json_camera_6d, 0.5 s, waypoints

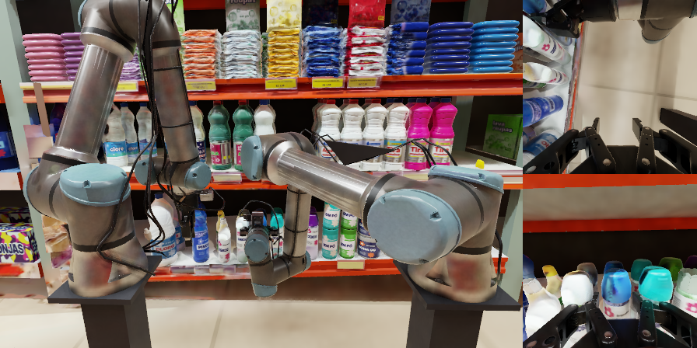R -8 216 1210, 3 -3 100, 100 0 -3, 62. L -241 223 1023, 4 97 24, 9 24 -97, 61. Camera 866, -2 -97 -25
{"right": {"position": [-0.008, 0.216, 1.210], "rotation": [-0.001, -1.000, -0.027, 1.000, -0.001, -0.025], "gripper": 0.062}, "left": {"position": [-0.241, 0.223, 1.023], "rotation": [0.996, -0.054, 0.075, 0.085, 0.235, -0.968], "gripper": 0.061}}

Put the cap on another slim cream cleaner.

{"right": {"position": [0.021, 0.042, 1.033], "rotation": [0.017, -0.989, -0.145, 0.992, -0.001, 0.125], "gripper": 0.061}, "left": {"position": [-0.241, 0.224, 1.023], "rotation": [0.996, -0.054, 0.074, 0.085, 0.235, -0.968], "gripper": 0.061}}
